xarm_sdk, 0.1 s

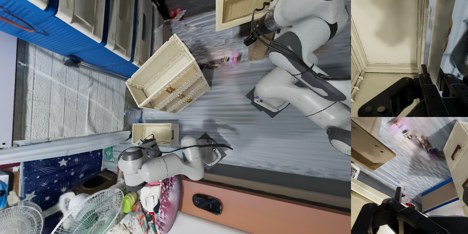R 241 -357 683, 46 -1 -89, -1 100 -1, 88. L 380 738 263, 29 30 -91, -72 69 0, 14. Camera 5 21 1372, 30 25 -92, -63 -67 -39
right.set_servo_cartesian([241.5, -356.9, 683.3, -179.2, 27.5, -179.0])
right.set_gripper_position(850)
left.set_servo_cartesian([380.2, 737.9, 262.6, -179.9, 24.3, -133.8])
left.set_gripper_position(135)

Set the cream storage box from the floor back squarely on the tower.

left.set_servo_cartesian([381.8, 737.9, 257.8, -179.9, 24.4, -133.8])
left.set_gripper_position(1)
